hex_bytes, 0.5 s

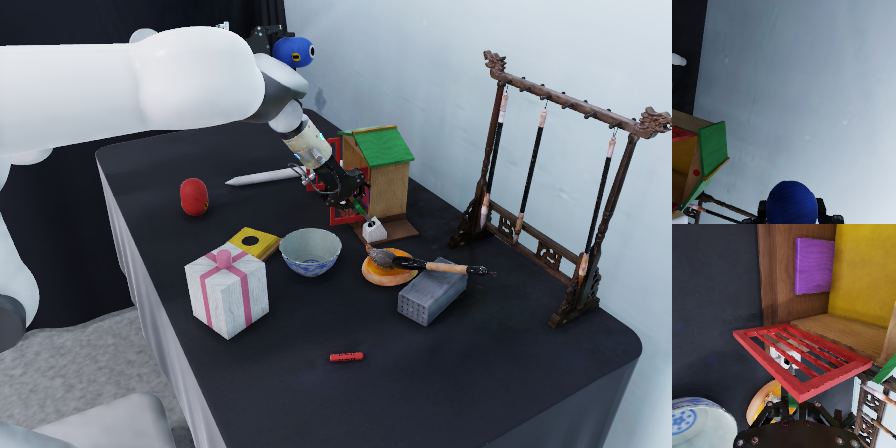R 41 528 890, 53 83 19, 78 -56 28, 9. L -94 287 1055, 93 12 36, -1 -94 34, 56. Camera 621, 0 54 84, 100 0 0

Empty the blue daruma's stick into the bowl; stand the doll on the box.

80E82E7C37D3808805FFF800800800800800800569
